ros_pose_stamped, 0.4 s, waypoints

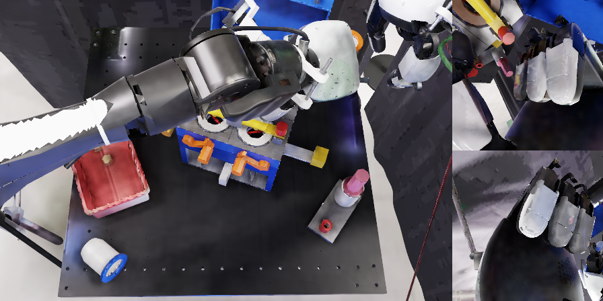R 513 -236 199, -12 40 -91, -96 -27 1, 38, tips 32 102 73, 33 39 78, 25 75 6, 39 75 -6, 52 74 -22. L 481 -110 167, 5 4 -100, 51 -86 -1, 70, tips 21 -116 72, 19 -21 75, 23 -72 9, 39 -70 -3, 56 -67 -12. Camera 149 -8 721, 40 -1 -92, 0 -100 1
right_pose: {position: {x: 0.5126, y: -0.2360, z: 0.1989}, orientation: {x: -0.777, y: 0.591, z: 0.174, w: 0.128}}
right_gripper: {position: 0.0378}
right_thumb: {thumb_x: 0.0316, thumb_y: 0.1022, thumb_z: 0.0726}
right_index: {index_x: 0.0330, index_y: 0.0388, index_z: 0.0783}
right_middle: {middle_x: 0.0246, middle_y: 0.0747, middle_z: 0.0062}
right_ring: {ring_x: 0.0394, ring_y: 0.0750, ring_z: -0.0060}
right_little: {little_x: 0.0522, little_y: 0.0741, little_z: -0.0224}
left_pose: {position: {x: 0.4814, y: -0.1104, z: 0.1669}, orientation: {x: -0.965, y: -0.262, z: -0.029, w: 0.011}}
left_gripper: {position: 0.0699}
left_thumb: {thumb_x: 0.0207, thumb_y: -0.1157, thumb_z: 0.0718}
left_index: {index_x: 0.0189, index_y: -0.0212, index_z: 0.0751}
left_middle: {middle_x: 0.0227, middle_y: -0.0721, middle_z: 0.0088}
left_ring: {ring_x: 0.0391, ring_y: -0.0704, ring_z: -0.0033}
left_little: {little_x: 0.0558, little_y: -0.0670, little_z: -0.0121}

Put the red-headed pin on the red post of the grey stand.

right_pose: {position: {x: 0.5126, y: -0.2361, z: 0.1989}, orientation: {x: -0.777, y: 0.592, z: 0.174, w: 0.127}}
right_gripper: {position: 0.0439}
right_thumb: {thumb_x: 0.0317, thumb_y: 0.1017, thumb_z: 0.0725}
right_index: {index_x: 0.0331, index_y: 0.0395, index_z: 0.0781}
left_pose: {position: {x: 0.4836, y: -0.1102, z: 0.1630}, orientation: {x: -0.964, y: -0.264, z: -0.029, w: 0.005}}
left_gripper: {position: 0.0759}
left_thumb: {thumb_x: 0.0207, thumb_y: -0.1153, thumb_z: 0.0718}
left_index: {index_x: 0.0190, index_y: -0.0214, index_z: 0.0750}
